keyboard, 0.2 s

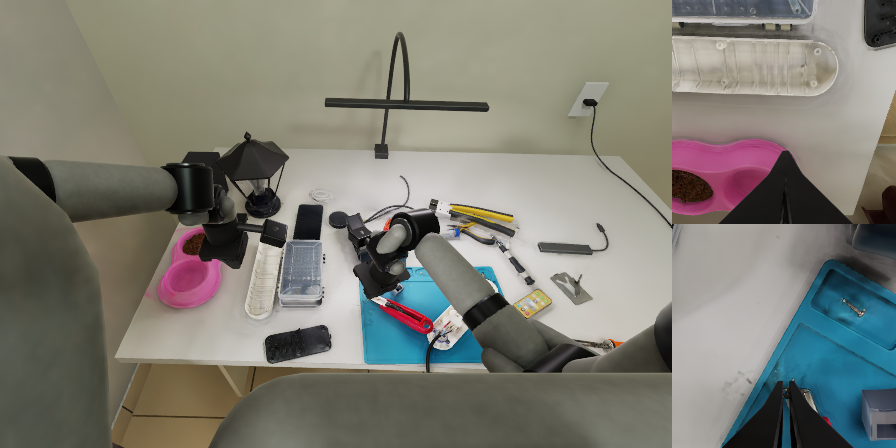R 79 627 395, -20 97 13, 87 11 49, 4. L -192 525 387, 0 100 0, 2 0 -100, 0. Base. Camera 658, 1 73 69, 100 -1 0

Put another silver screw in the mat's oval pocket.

R> f1 s1 x4
